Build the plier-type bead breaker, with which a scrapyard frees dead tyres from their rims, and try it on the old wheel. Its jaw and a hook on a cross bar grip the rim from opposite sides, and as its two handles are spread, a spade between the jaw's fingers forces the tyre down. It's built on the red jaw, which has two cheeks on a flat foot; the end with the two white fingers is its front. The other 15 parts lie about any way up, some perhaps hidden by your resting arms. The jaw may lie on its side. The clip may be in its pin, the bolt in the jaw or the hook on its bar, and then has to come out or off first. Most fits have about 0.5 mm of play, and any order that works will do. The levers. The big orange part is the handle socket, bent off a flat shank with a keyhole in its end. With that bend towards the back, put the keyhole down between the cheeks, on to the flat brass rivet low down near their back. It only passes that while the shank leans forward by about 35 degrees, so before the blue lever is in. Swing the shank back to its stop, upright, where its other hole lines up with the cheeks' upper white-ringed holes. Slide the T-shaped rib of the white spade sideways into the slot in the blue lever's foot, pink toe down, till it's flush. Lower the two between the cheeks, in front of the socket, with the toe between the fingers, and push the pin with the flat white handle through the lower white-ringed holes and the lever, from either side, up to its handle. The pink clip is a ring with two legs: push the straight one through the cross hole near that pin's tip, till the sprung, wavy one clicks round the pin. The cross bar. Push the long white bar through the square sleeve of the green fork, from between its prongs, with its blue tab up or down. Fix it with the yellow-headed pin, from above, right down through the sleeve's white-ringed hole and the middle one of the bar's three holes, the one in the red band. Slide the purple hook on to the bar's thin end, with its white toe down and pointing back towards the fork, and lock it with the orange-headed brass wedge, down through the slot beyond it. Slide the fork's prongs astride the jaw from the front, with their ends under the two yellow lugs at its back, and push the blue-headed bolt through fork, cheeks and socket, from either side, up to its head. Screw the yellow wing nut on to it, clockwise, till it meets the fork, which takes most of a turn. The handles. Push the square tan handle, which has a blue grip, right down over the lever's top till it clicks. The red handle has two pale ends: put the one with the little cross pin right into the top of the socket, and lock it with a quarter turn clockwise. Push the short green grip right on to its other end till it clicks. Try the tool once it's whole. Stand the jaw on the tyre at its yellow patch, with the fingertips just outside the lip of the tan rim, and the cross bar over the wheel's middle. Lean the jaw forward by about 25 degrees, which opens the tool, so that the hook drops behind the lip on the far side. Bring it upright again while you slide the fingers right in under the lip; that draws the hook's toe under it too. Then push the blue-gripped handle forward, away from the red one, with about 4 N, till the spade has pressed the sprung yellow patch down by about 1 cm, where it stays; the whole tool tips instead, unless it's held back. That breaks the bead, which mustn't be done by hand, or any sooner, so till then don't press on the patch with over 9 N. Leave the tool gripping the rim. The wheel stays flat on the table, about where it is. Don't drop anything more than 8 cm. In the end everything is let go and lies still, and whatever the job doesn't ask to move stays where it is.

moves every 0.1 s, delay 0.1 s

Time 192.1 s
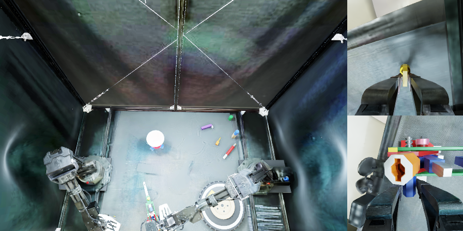C563 R490796249458590486469500595020 L430796252513599507599488490006

R513502500495498519490 L532484498499457480494
R515503497494497518490 L532482497496459479494
R515502496494497518490 L532481496494459478494
R512501494497496512490 L532479495491460476494
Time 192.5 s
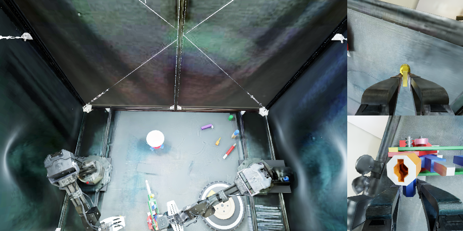C563 R492797251441578482471501596020 L437792251529595514586468539006

R510501493500495506490 L532477494490461475494
R508500493501496501490 L532476492488463474494
R507499492500497500490 L532474491486464474494
R506499492 L532473490483465473494
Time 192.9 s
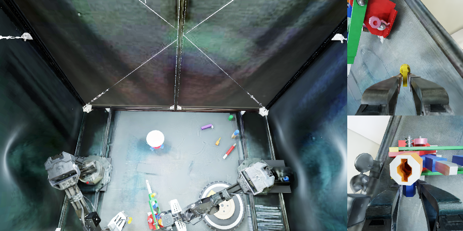C563 R493797251437575480469499595020 L445786248547586521543457579006

R506499493 L531471490481466472494
R505498493 L531470489479468471494
R505500492 L530468488478469471494
R503499494 L529466488476471471494
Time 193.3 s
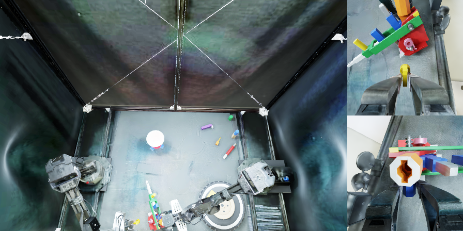C563 R494797250438576479468500595020 L455779243565571526484479596006

R502500496 L528465487475472470494
L528463487473475470494
L526462487472476470494
L523468487473479472494
